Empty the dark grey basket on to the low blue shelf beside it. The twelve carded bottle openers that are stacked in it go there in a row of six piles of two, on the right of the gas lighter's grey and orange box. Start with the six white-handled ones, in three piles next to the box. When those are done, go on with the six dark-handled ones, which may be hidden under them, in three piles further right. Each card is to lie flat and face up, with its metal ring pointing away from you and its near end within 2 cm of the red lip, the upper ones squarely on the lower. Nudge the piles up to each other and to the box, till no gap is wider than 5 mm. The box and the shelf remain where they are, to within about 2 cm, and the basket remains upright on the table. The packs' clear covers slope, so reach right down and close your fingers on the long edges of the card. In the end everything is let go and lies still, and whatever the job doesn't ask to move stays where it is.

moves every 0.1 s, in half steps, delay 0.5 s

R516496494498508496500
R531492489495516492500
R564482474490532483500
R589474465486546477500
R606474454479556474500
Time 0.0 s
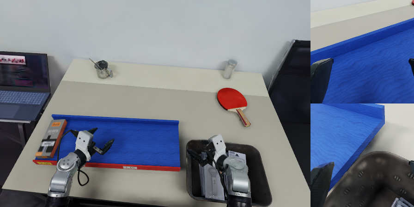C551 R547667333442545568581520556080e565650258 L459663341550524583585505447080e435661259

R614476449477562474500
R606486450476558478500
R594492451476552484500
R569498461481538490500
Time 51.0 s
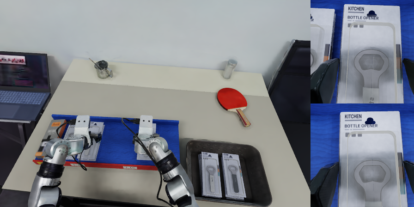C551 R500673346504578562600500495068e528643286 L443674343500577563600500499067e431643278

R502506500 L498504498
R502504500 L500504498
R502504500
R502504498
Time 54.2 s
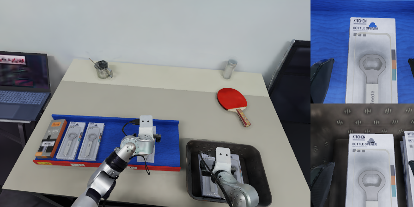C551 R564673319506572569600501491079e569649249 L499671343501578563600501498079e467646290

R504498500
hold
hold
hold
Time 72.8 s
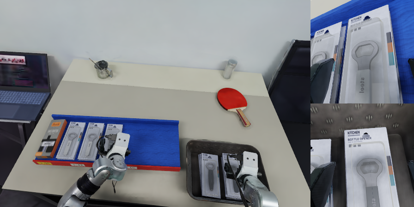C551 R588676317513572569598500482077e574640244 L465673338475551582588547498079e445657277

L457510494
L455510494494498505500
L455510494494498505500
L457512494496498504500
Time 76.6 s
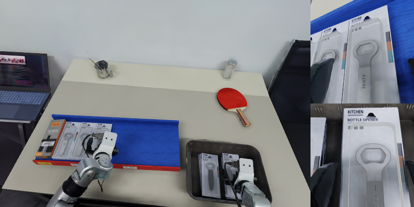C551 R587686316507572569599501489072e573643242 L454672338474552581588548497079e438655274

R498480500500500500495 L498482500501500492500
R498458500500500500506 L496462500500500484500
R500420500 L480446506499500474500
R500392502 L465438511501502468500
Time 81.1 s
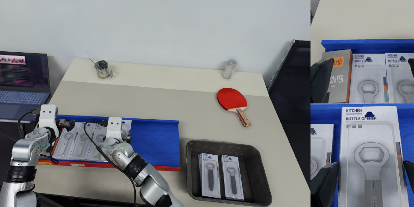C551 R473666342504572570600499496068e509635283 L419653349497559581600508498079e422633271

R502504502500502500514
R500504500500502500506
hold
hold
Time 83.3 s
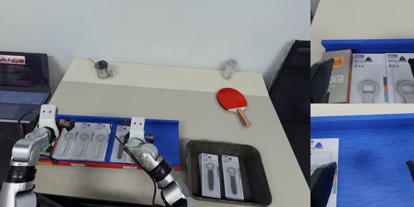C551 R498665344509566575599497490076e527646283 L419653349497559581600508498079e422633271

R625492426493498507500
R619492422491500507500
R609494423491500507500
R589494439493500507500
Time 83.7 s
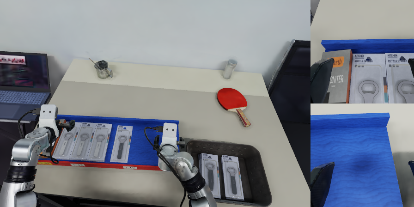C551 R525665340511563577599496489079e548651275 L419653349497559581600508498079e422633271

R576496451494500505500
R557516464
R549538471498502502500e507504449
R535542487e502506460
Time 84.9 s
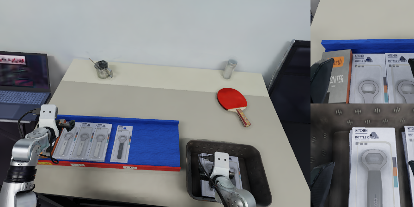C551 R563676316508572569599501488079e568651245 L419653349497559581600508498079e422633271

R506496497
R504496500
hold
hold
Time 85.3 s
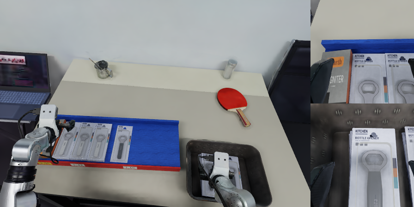C551 R563676316508572569599500489079e568651245 L419653349497559581600508498079e422633271

hold
hold
R500516496500502500500
R501530494
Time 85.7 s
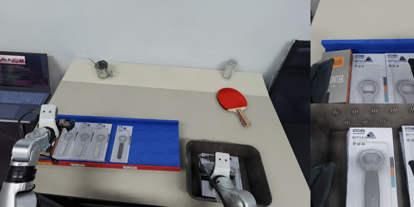C551 R564676316508572569599500488079e568651245 L419653349497559581600508498079e422633271

R502540496500504500500
R500544500
R498540502
R502536500
R500522500
R500512500
R498506500500502500495
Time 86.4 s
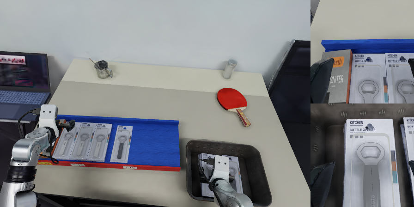C551 R564681315509572569599501486079e567652242 L419653349497559581600508498079e422633271

R498506500500502500495
R498506500500500500491
R500504500500500498491
R500504498498500500491
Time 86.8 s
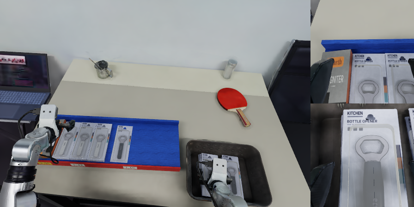C551 R564685315510572569599500486079e566653241 L419653349497558581600508498079e422633271

R500502498498500500491
R498502498500500500491
R500500500500500500495
R500500500500500500495
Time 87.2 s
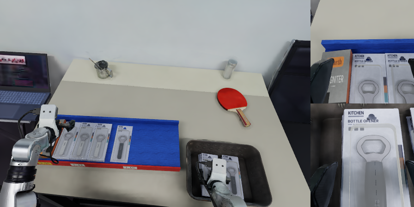C551 R564686315510571569599501486071e566654241 L419653349497558581600508498079e422633271

R498480500500500500495
R500460500500500500506
R498422500
R498394502
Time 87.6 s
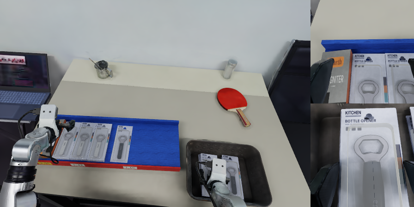C551 R564686315510572569599500485068e566654241 L419653349497558581600508498079e422633271

R490400503
R486418501504496502500
R469448509508496503500
R454464519514496501500e503490512
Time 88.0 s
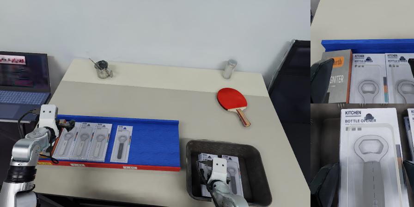C551 R564683315511573568599500485068e566653243 L419653349497558581600508498079e422633271

R429478531520492500500e488510521
R415490534522492500500
R405496535516494498500
R405498533508498497500
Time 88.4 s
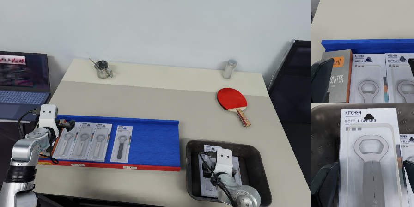C551 R563667316511571570599499486068e569648248 L419653349497558581600508498079e422633271

R385502535498498498500
R367508535492498499500
R357514536488498497500e413498593
R355518534487498495500e424470590
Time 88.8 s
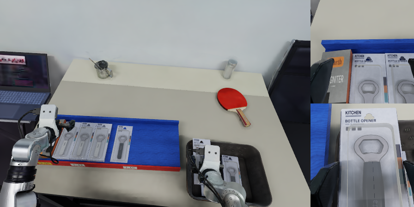C551 R550663321506563577600502491068e566650253 L419653349497558581600508498079e422633271

R357518536487502495500
R355520536488502497500
R355522536488502499500e372468548
R357520540490502497500e358466528
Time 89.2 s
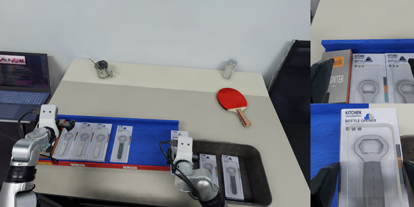C551 R528662328504562578600502494068e555653268 L419653349497558581600508498079e422633271

R384512543493504495500
R406508541495506494500
R437508530496506496500
R454506523
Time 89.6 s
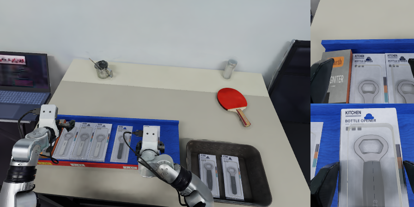C551 R500664334502567574600501496068e539646282 L419653349497558581600508498079e422633271

R483502516
R495498511
R501494506
R496490504
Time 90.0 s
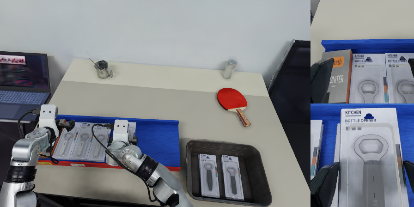C551 R477666340502571570600500497068e517638286 L419653349497558581600508498079e422633271

R494488505
R494488505
R494490503
R498494502
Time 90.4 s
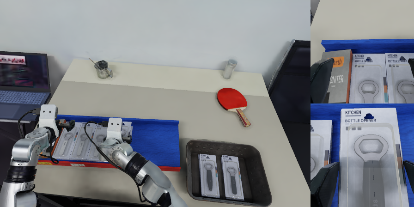C551 R474668342504573568600499495068e510633285 L419653349497558581600508498079e422633271

hold
hold
R500518502
R500538502500504500500
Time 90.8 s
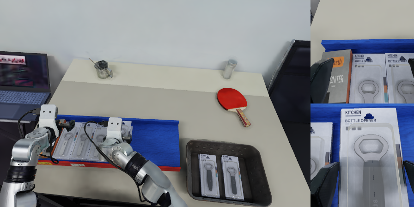C551 R473667342504572569600499495068e510633285 L419653349497558581600508498079e422633271

R504548502
R508548503
R508530503
R506516501
R504506500500500500514
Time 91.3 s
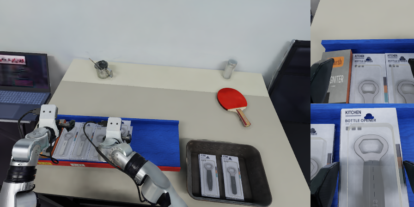C551 R473668342504571570600499495068e509633285 L419653349497558581600508498079e422633271

R502506498500500500506
R500504498
R500504500
R500504498
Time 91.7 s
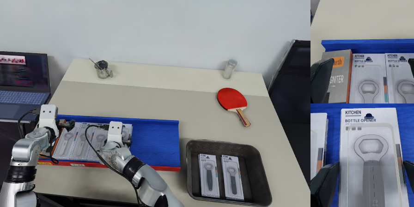C551 R473674343505571570600499494068e508634283 L419653349497558581600508498079e422633271

R502504498
hold
R500478500
R500458502
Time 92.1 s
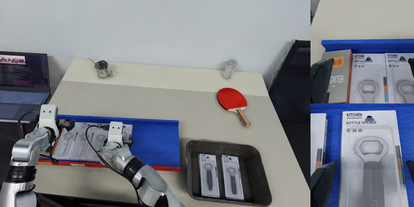C551 R473674343505571570600500494074e508635283 L419653349497558581600508498079e422633271

R508442499
R514438495
R535454491502498502500
R551474487504498502500
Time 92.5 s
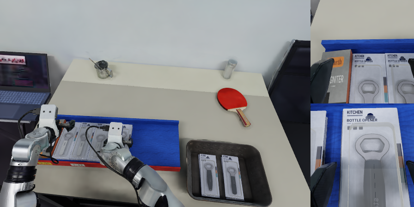C551 R473674343505571570600499494074e508635283 L419653349497558581600508498079e422633271

R589484485512498503500
R613482485516496502500
R633482479520494502505
R639478479520494504505e624548454
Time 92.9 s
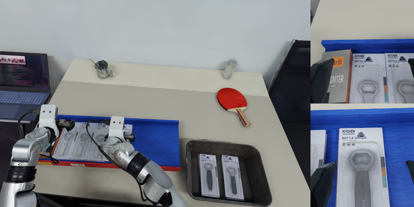C551 R477665344507570571600498492074e513635285 L419653349497558581600508498079e422633271

R640480474517494504500e619534440
R644478476515496505500
R650478475509498505500
R646484470503498508500
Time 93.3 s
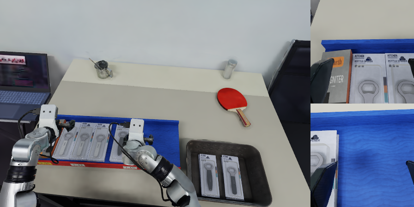C551 R497665342510566575599497490075e531643284 L419653349497558581600508498079e422633271

R645486464497498508500
R647488462493498509500
R649486462493500509500
R655490461491502509500e539450428
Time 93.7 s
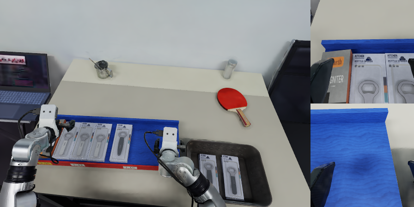C551 R526665337511561579599496490078e554648273 L419653349497558581600508498079e422633271

R646488468493504507500e525456445
R638484471494504505500
R614496477496506500500
R594508479498506500500
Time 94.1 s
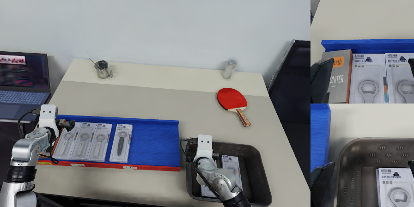C551 R553666329509565575600497491078e570641258 L419653349497558581600508498079e422633271

R563530490
R547552491
R526554498
R520544498
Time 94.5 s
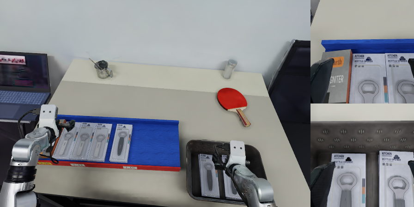C551 R576668322506571570600500491078e576634248 L419653349497558581600508498079e422633271

R516522500
R518504498
R516494498
R512492499
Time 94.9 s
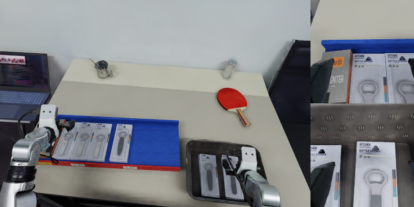C551 R585675320506572569600501490078e576634246 L419653349497558581600508498079e422633271

R514492499
R514492499
R512492499
R508492501
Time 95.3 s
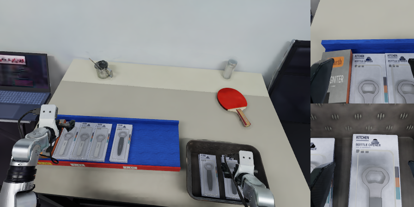C551 R586681320506572569600501491078e575637246 L419653349497558581600508498079e422633271

R504494502
hold
hold
hold
hold
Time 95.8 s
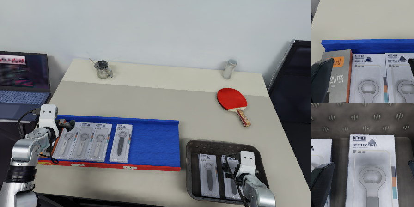C551 R587680320507572569599500489078e575637246 L419653349497558581600508498079e422633271

R500514498498502500500
R500528496498504500500
R500544496
R499552494498504500500
R499546494
R500538496
R500524496
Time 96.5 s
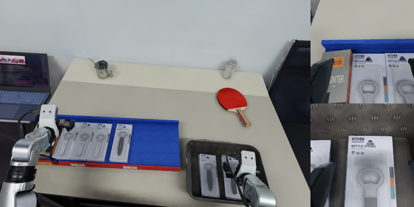C551 R587680320508571570599501488078e575637246 L419653349497558581600508498079e422633271

R498516498
R494508501500498500495
R494508499498498500495
R494506499498498500491
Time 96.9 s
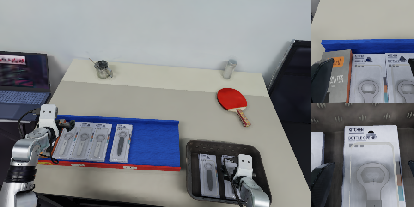C551 R588687320509572569599501486078e573641246 L419653349497558581600508498079e422633271

R494506499498498500491
R494506499500500500491
R496504500500500500491
R496502500500500500495
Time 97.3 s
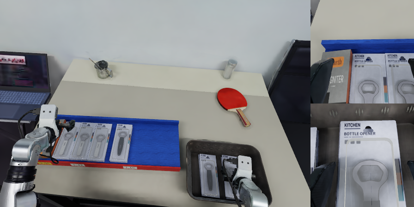C551 R588689319510572569599500485076e573642246 L419653349497558581600508498079e422633271

R498502498498500502495
R498482498498500502495
R498462498500500500506
R500422500
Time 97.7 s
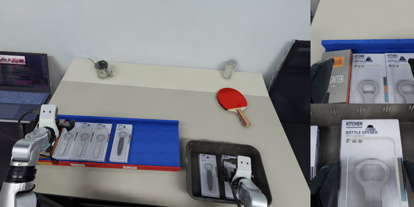C551 R588689319510572569599500486068e573642246 L419653349497558581600508498079e422633271

R503388506
R496390504
R490404505
R477426510
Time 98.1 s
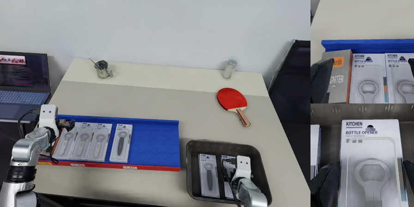C551 R587689319509573568599500486068e573641246 L419653349497558581600508498079e422633271

R463442514504500502500
R438466520506498501500
R422480528508496501500
R391488537510496501500
